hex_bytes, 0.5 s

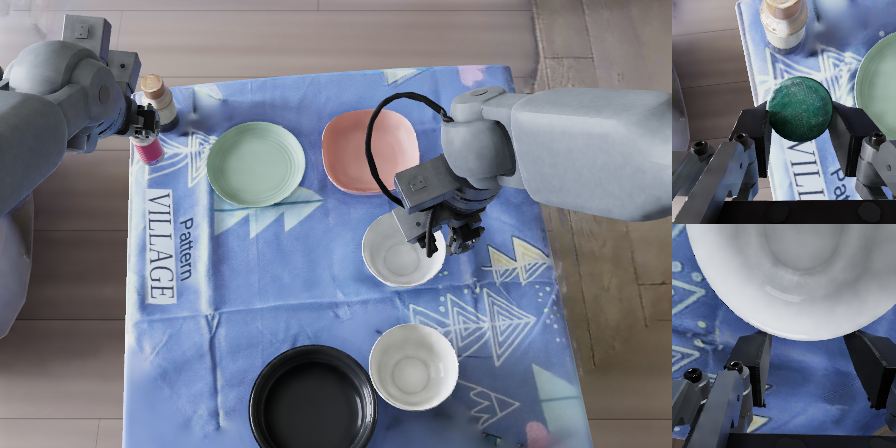R 146 1000 462, -3 100 9, -38 -9 92, 47. L -260 912 578, 4 90 42, 100 0 -10, 35. Camera 1035, 0 90 43, 100 0 0

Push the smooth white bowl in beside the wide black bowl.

B787A17F17FE7FF80D8787F37FF80C800800803FFF
